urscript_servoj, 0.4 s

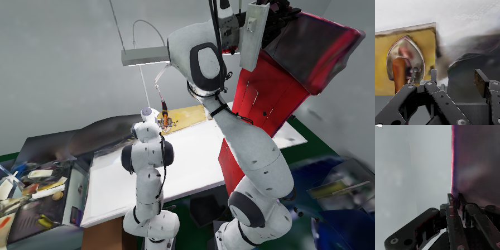R joints 37 0 8 -55 -118 75 -43, 377 -198 1828, 27 -94 20, 9 -18 -98, 9. L joints -4 23 18 -110 -11 158 1, 713 391 970, 42 14 -90, -30 95 0, 56. Camera -110 62 1908, 67 2 -74, 4 -100 2
servoj([0.6470, -0.0069, 0.1418, -0.9587, -2.0516, 1.3071, -0.7435]) # right
rq_move(228) # right
servoj([-0.0627, 0.4097, 0.3091, -1.9125, -0.1998, 2.7560, 0.0153]) # left
rq_move(94) # left

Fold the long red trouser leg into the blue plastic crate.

servoj([0.6474, -0.0121, 0.1422, -0.9599, -2.0533, 1.3068, -0.7482]) # right
rq_move(255) # right
rq_move(95) # left
